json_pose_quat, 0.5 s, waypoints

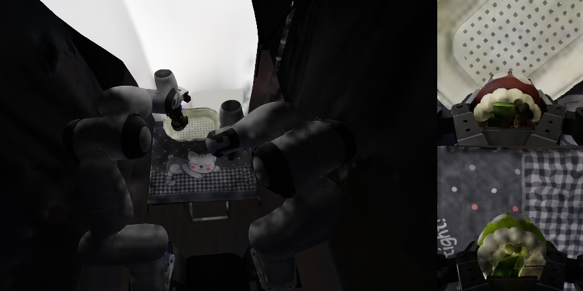R 423 -112 120, -1 -1 -100, -100 -1 1, 54. L 619 130 122, 0 -3 -100, -65 -76 3, 55. Camera -163 -31 1105, 54 -3 -84, -8 -100 -2
{"right": {"position": [0.423, -0.112, 0.120], "rotation": [0.004, 0.709, -0.705, 0.000], "gripper": 0.054}, "left": {"position": [0.619, 0.130, 0.122], "rotation": [0.016, 0.939, -0.344, 0.004], "gripper": 0.055}}

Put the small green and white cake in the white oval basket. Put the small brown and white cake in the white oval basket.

{"right": {"position": [0.423, -0.112, 0.119], "rotation": [0.004, 0.709, -0.705, 0.002], "gripper": 0.014}, "left": {"position": [0.669, 0.118, 0.058], "rotation": [0.002, 0.938, -0.346, 0.001], "gripper": 0.015}}
